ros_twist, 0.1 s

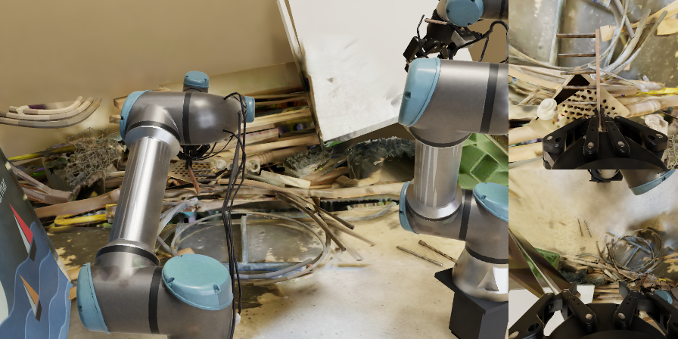R 370 -412 569, 47 0 -88, 1 100 0, 87. L 874 66 196, 26 4 -97, 12 99 8, 6. Camera -808 624 938, 83 -39 -40, -43 -90 0

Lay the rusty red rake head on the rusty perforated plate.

right_twist: {linear: {x: 0.000, y: 0.000, z: 0.000}, angular: {x: 0.00, y: 0.00, z: 0.00}}
right_gripper: {position: 0.087}
left_twist: {linear: {x: 0.001, y: 0.000, z: -0.010}, angular: {x: 0.00, y: 0.00, z: 0.00}}
left_gripper: {position: 0.000}
